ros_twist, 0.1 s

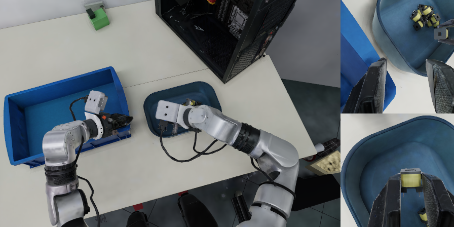R 365 -65 98, 46 48 -75, 87 -43 25, 14. L 377 55 130, 29 -75 -59, -55 -64 54, 32. Camera 118 -9 761, 35 -9 -93, -25 -97 0

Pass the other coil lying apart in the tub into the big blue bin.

right_twist: {linear: {x: -0.011, y: 0.034, z: 0.065}, angular: {x: -0.04, y: -0.68, z: 0.96}}
right_gripper: {position: 0.000}
left_twist: {linear: {x: -0.037, y: -0.131, z: 0.003}, angular: {x: -0.71, y: 0.19, z: -0.18}}
left_gripper: {position: 0.033}
